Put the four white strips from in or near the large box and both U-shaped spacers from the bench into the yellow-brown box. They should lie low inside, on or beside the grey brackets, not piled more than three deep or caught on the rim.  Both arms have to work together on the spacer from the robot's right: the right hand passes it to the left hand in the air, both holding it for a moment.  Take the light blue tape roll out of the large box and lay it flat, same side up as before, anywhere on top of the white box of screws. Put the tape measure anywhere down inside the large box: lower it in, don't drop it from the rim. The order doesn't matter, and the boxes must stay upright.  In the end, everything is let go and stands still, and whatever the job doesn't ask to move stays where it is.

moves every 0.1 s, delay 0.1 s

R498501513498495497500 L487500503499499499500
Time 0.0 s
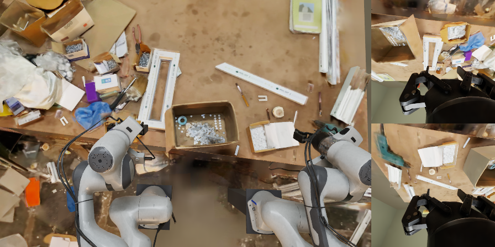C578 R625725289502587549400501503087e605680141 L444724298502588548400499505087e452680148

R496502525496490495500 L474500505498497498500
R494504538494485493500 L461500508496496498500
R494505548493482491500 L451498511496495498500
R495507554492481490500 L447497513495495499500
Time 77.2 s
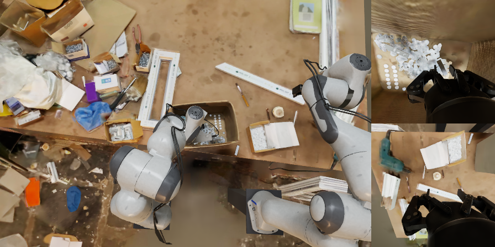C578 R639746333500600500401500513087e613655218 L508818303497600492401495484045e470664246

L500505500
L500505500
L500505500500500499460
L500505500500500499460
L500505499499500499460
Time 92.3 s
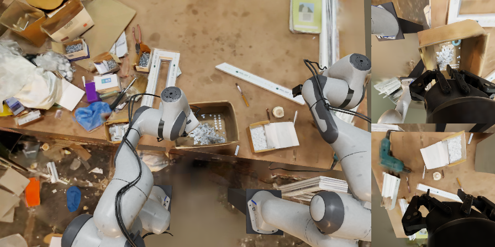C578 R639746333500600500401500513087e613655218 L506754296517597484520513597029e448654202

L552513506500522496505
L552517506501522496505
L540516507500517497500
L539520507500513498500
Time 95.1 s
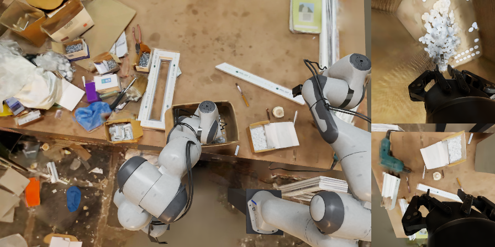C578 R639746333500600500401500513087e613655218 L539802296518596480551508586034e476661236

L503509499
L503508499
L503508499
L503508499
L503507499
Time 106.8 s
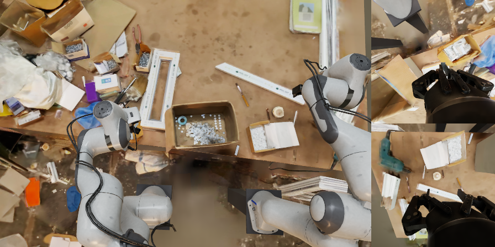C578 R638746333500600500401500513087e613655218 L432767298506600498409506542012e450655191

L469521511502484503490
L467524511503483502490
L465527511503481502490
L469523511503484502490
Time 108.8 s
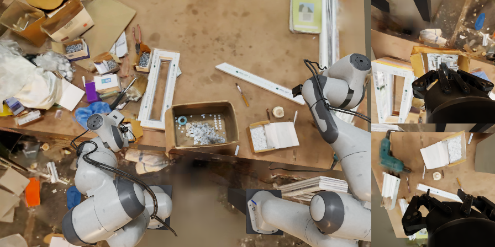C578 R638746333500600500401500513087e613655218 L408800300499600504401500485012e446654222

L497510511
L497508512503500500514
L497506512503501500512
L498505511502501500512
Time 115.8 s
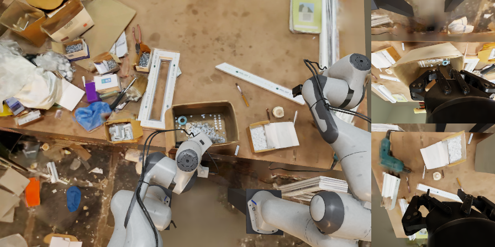C578 R639746333500600500401500513087e613655218 L510754278507596527401503514028e446670160

L554503495502500501500
L555504495501500501500
L555504495501500500500
L556505494501501500500e527484523
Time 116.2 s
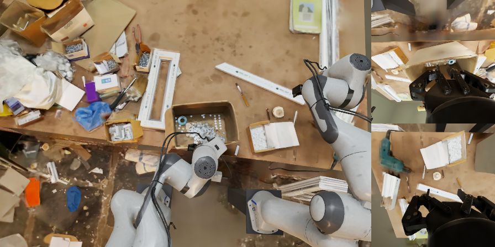C578 R639746333500600500401500513087e613655218 L523753276506595530401501517028e449667163

L557506494e528485524
L555506494501500500500
L555508497501500500505
L555509498501500500505
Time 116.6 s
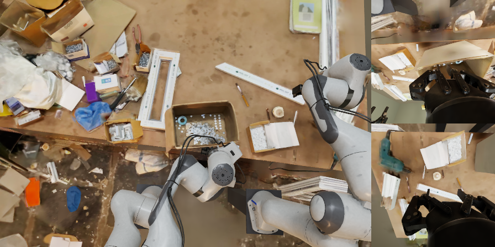C578 R639746333500600500401500513087e613655218 L538754272507595532402501520029e453664167

L554511499501500500500
L553516500
L553521502
L551523503
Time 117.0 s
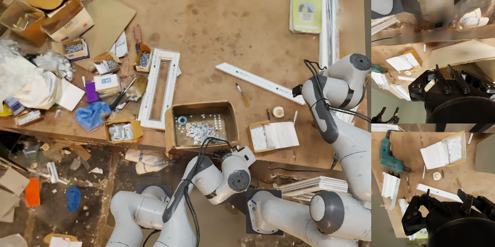C578 R639746333500600500401500513087e613655218 L551756269508594533402501521034e461662173

L549529504
L548533505
L546535505
L542540506
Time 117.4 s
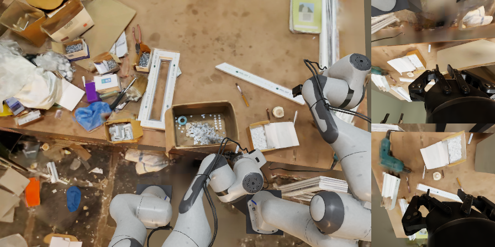C578 R639746333500600500401500513087e613655218 L561765269506594535402498521034e470660182

L538543506498499498500
L535542506497499497500
L531543506497499496500
L529541506497499495500
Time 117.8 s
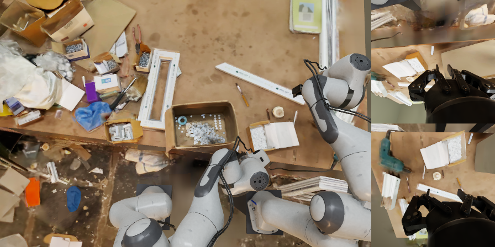C578 R639746333500600500401500513087e613655218 L568779270503594534402496521034e481659193

L526538507498499495500
L523538508499499496500
L521538509500499496500
L519536510501499497500
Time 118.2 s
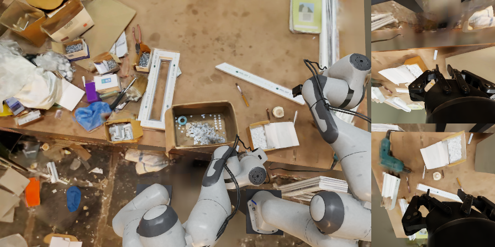C578 R639746333500600500401500513087e613655218 L570792271505595531402498520034e490662198

L518528511502500497500
L518523510502500497500
L520517509502501496500
L521514508501501496500
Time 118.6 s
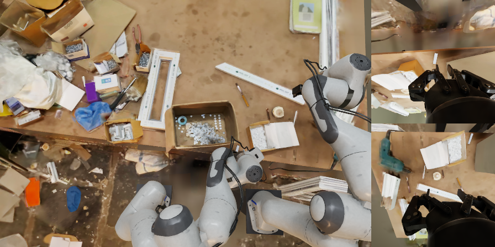C578 R639746333500600500401500513087e613655218 L570802273503595532402497519034e499667198

L521510507501501496500
L521508506501501495500
L521505505501501495500
L521504505501501495500
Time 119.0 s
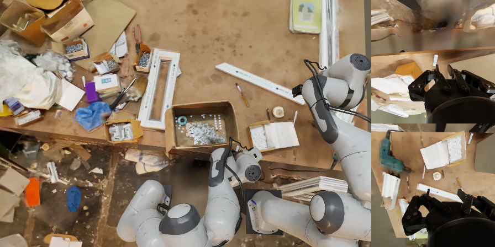C578 R639746333500600500401500513087e613655218 L570807274503595533402496519034e503670198

L521504504500500495500
L522504504500500495500
L522501504500501495500
L521498504500501495500
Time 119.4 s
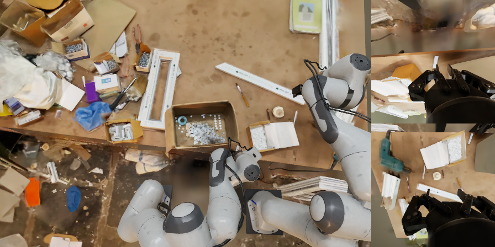C578 R639746333500600500401500513087e613655218 L570810275503594533402496519034e505671199

L521496503500501495500
L521494502500501495500
L522493501500501495500
L521493501500501495500
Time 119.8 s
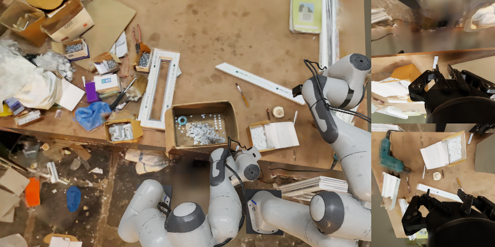C578 R639746333500600500401500513087e613655218 L570810275503594533402496519034e506672199

L521494501500500495500
L521494501500500495500
L521494501500500495500
L520494501500500495500
L520494501500501495500
L517495501500501496500
L514495501500500496500
L513496501500500496500
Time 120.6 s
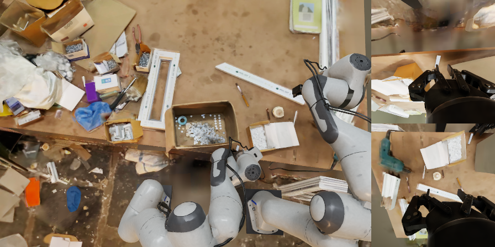C578 R639746333500600500401500513087e613655218 L572810275504594533402497520034e506672199

L513496501500500496500
L513496501500500496500
L512496501500500497500
L512496501500500497500
L510497501
L509497501
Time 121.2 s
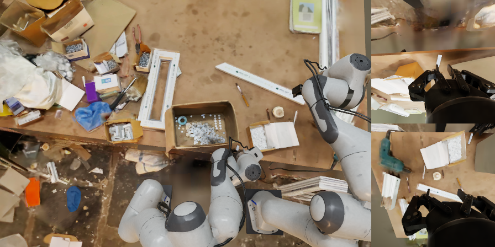C578 R639746333500600500401500513087e613655218 L573809275505594533402499520034e506672199

L508498501
L508497501
L508498501
L508498500
L508498500
L508497500
L508507501500504498511
L508514501500506498511
L508516502500506498509
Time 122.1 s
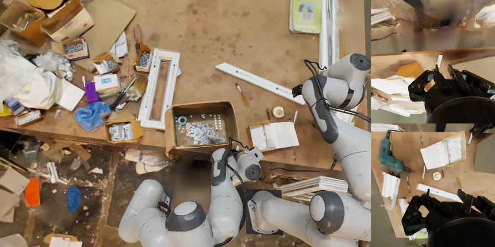C578 R639746333500600500401500513087e613655218 L574811275506594533402499522045e507673200

L506517504500504498500
L507514504500503498500
L509512503
L510507502
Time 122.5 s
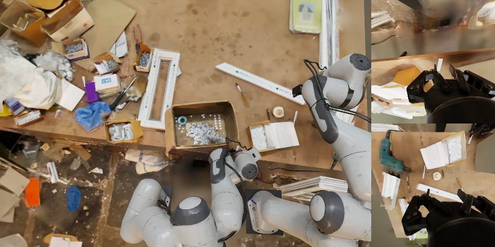C578 R639746333500600500401500513087e613655218 L573817276507594532403499525045e510675203

L511505502
L511504502
L511504502
L510504503
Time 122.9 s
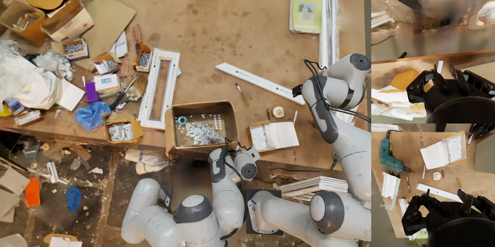C578 R639746333500600500401500513087e613655218 L573819276507594532403499525045e512677204

L510504503
L510502503
L509502502
L509502501
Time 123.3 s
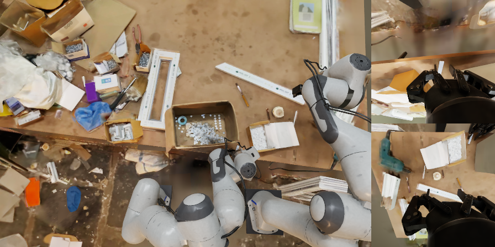C578 R639746333500600500401500513087e613655218 L573820276508594532403500525045e512678204

L508502500
L508502500
L508502500
L508502500500500499460
L508502500500500499460
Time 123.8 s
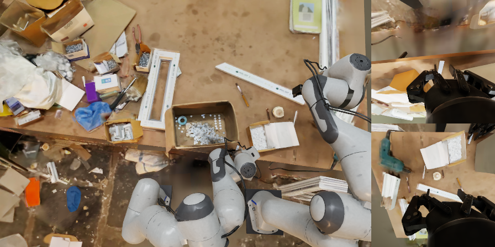C578 R639746333500600500401500513087e613655218 L574820276508594532403500525042e512678205

L506502500500500499460
L504500500500500500468
L504501498500500500478
L500500500
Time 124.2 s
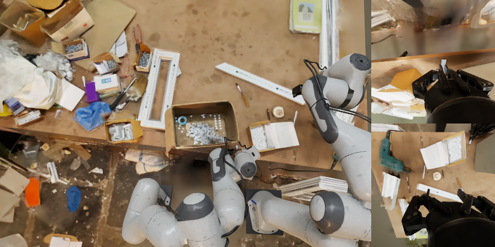C578 R639746333500600500401500513087e613655218 L574820277509594532403500525012e512678205

hold
L500499500
L500498499500500500514
hold
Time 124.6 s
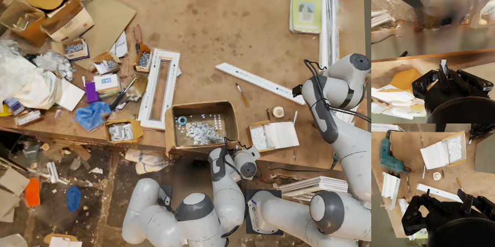C578 R639746333500600500401500513087e613655218 L574820277509594532403500525012e512678204

L499475496500500500488
L498451492500500500480
L496429486500500500476
L495415477498500500487
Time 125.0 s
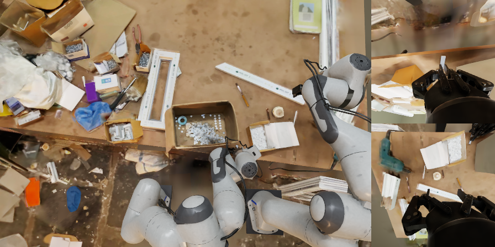C578 R639746333500600500401500513087e613655218 L575812279509593536403499526002e508674201

L489412471496499500500
L484417470494499500500
L481445474493498500500
L477457477493498500500
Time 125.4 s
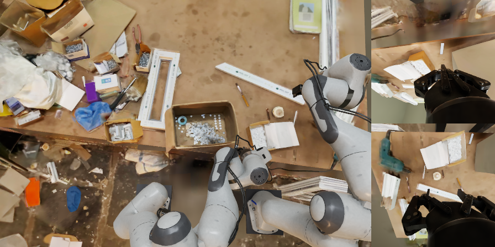C578 R639746333500600500401500513087e613655218 L577784275510592537404500527000e493665194

L476475481494498501500
L474469483495498502500
L477476484496498502500
L470466486496498503500
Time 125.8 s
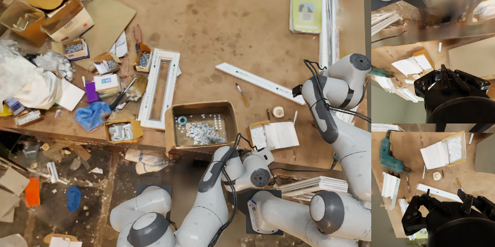C578 R639746333500600500401500513087e613655218 L574772272512593535403503526000e479659193

L461459488497499503500
L445454494497498504500
L433452497498498503500
L428464500499497503500
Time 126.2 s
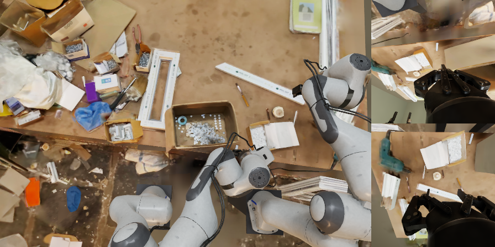C578 R639746333500600500401500513087e613655218 L566758271512594531403503525000e469658185

L428477500499496503500
L431490500498496503500
L432501501496496504500
L433507502495496504500
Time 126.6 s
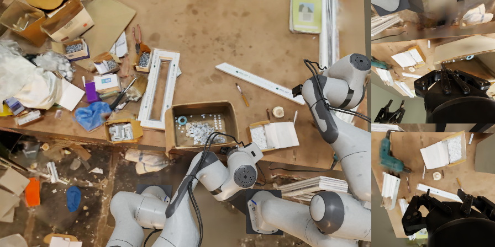C578 R639746333500600500401500513087e613655218 L550747273511594533403504523000e459661173

L435511502495496503500
L436513502494496503500
L436515501494496503500
L437516500494496503500
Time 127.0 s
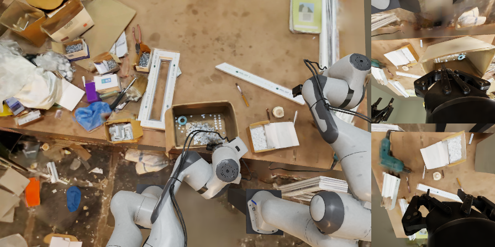C578 R639746333500600500401500513087e613655218 L535746277509594532402503519000e453664167

L438516499494497502500
L438516498494497502500
L439516498493497502500
L439517498493497502500
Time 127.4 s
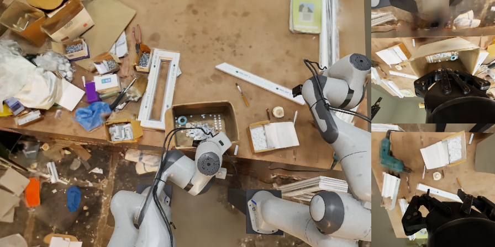C578 R639746333500600500401500513087e613655218 L521746281509595530401504516000e450667163

L439517499494497503500
L439517500494497504500
L437517501494496504500
L435518502494496505500
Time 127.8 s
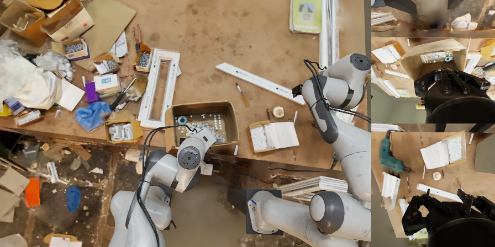C578 R639746333500600500401500513087e613655218 L508746283510596528401507513000e447670159

L435518503494496505500
L435520502494497505500
L436521501493497505500
L438522500493497505500
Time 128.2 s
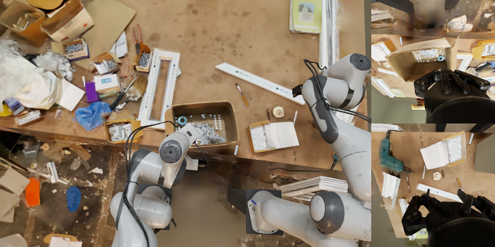C578 R639746333500600500401500513087e613655218 L493746287509596527401507510000e448672157

L438524500493497505500
L439525499493497505500
L440526498492497504500
L441527498492497504500
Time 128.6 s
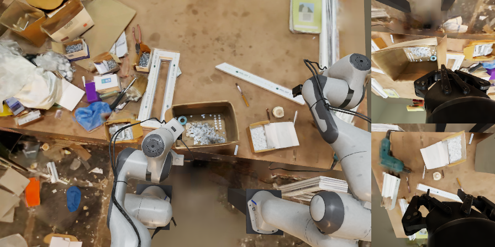C578 R639746333500600500401500513087e613655218 L478748290507596526400506506000e451672157

L442529499492497504500
L444530499492497504500
L445533500492497504500
L445534502492497503500
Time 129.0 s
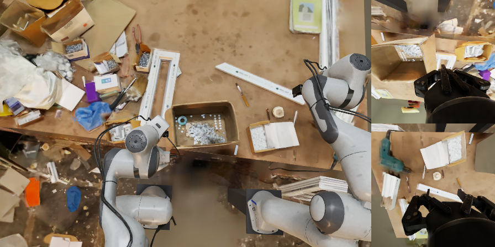C578 R639746333500600500401500513087e613655218 L463750293506597524400505502000e453670158

L447536502492497503500
L447537502492497503500
L448538502491498503500
L448538502491498503500
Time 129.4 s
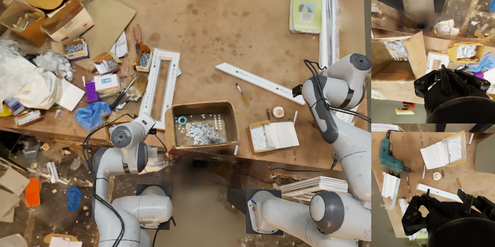C578 R639746333500600500401500513087e613655218 L449755295504597523400505499000e456667164

L458534500492499502500
L458534501492498502500
L457534502492498502500
L453536502491498502500
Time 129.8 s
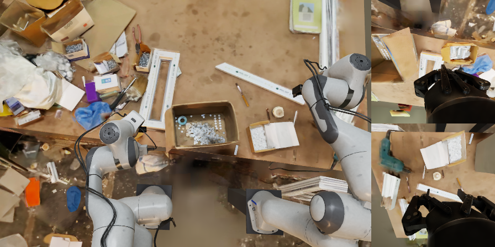C578 R639746333500600500401500513087e613655218 L438760298503598522400504496000e456662171

L460534500491499502500
L459536500491499502500
L457537501491499502500
L453539501491498502500
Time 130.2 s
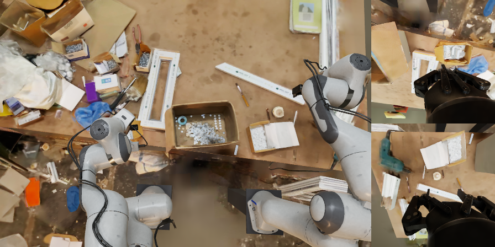C578 R639746333500600500401500513087e613655218 L427765301503598520400504493000e455658181

L460536499491499502500
L460538498491499502500
L460540499491499502500
L456543499490499502500
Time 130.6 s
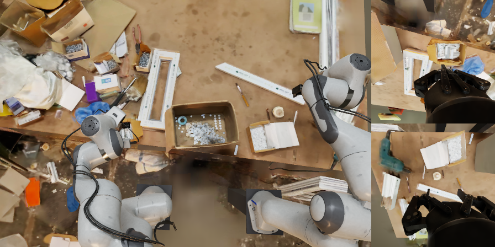C578 R639746333500600500401500513087e613655218 L417770303502598519401504490000e452655191

L463539496491499502500
L466545496490499502500
L468550496491499502500
L468555496491499501500
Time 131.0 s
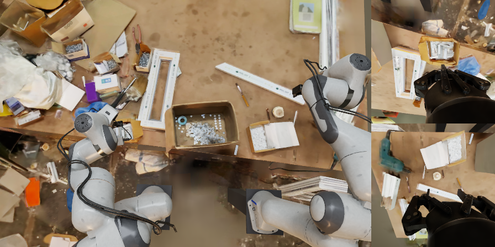C578 R639746333500600500401500513087e613655218 L406776306500599517401502487000e449654202

L474550494491499500500
L481551493492499500500
L489548493493500499500
L494547492493500499500
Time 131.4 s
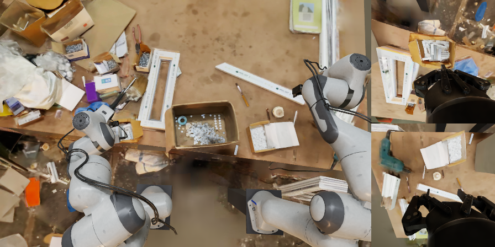C578 R639746333500600500401500513087e613655218 L399786307498599514401500486000e446654214

L496544490493500499500
L497539490494500499500
L499535490494501499500
L500532489494501499500
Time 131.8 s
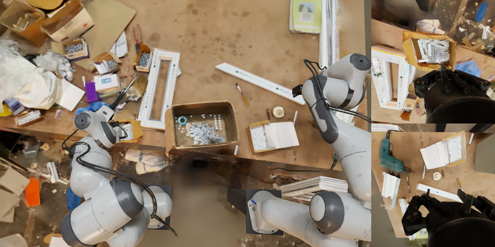C578 R639746333500600500401500513087e613655218 L397793308498599513401500485000e445655222

L501530489494501499500
L502529489495501499500
L503526489495501499500
L504526488495501499500
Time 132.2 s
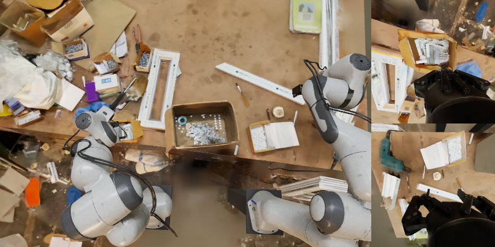C578 R639746333500600500401500513087e613655218 L396796308498599513401500485000e444655225

L505525488494501499500
L505523488494501498524
L506521488495501498524
L506519488495501498521
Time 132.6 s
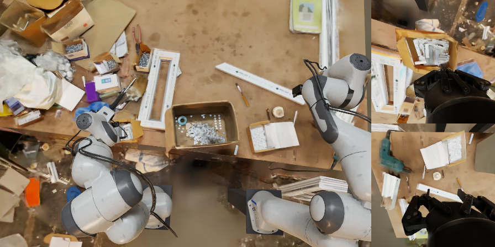C578 R639746333500600500401500513087e613655218 L396797308498599513401500485012e444656227

L506519487495501499512
L506518487495501499500
L506518487495501499500
L507519486494501499500
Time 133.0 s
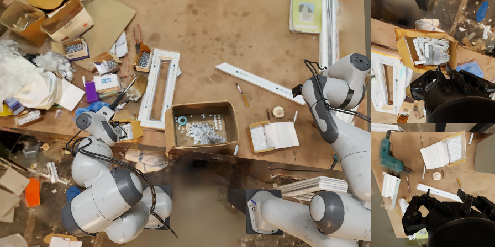C578 R639746333500600500401500513087e613655218 L396797309498599513401500485024e444656228

L507519486494501499500
L507519486494501499500
L506518486494501499500
L506518486495501499500
L505517487495501499500
L504514488496501499500
L504512489496500499500
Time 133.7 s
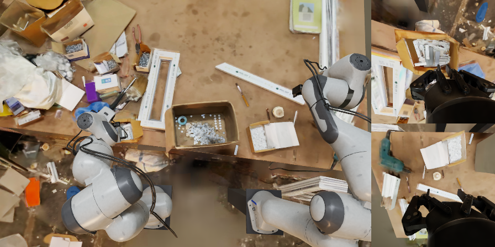C578 R639746333500600500401500513087e613655218 L396799308498599512401500485024e443656229

L504511490497500499500
L504510490497500499500
L504510490497500499500
L504510490497500499500
L504510490497500499500
L504510490497500499500
L504510490497501499500
L504508492
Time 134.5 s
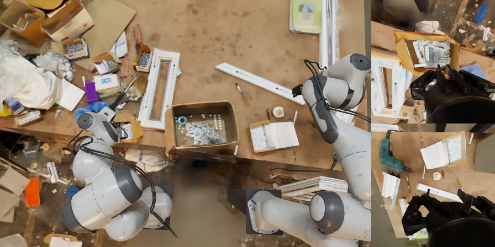C578 R639746333500600500401500513087e613655218 L397801307499599510401500485024e443656230

L503505494
L502502496
L501500497
L501500497
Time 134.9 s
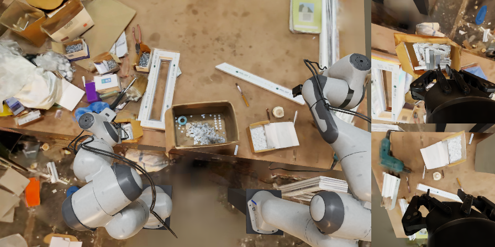C578 R639746333500600500401500513087e613655218 L397802306499600509401500485024e443657231

L501500497
L502500497
L502500497
L502500497
L502500497
L502500497
L502500497
L501500497
L501499498
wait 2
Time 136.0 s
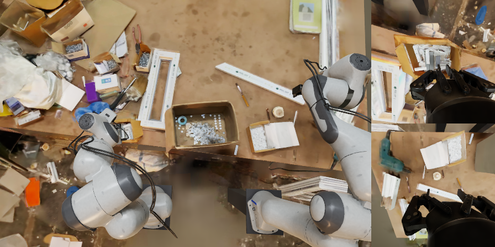C578 R639746333500600500401500513087e613655219 L397802305499600509401500486024e443656229

hold
R501512500 L503484500
R502524500 L505469501
R502533500 L510456501501500501500
R502537500 L514446502
R502536499 L517443501503498503500
R502526498 L515456499502498502500
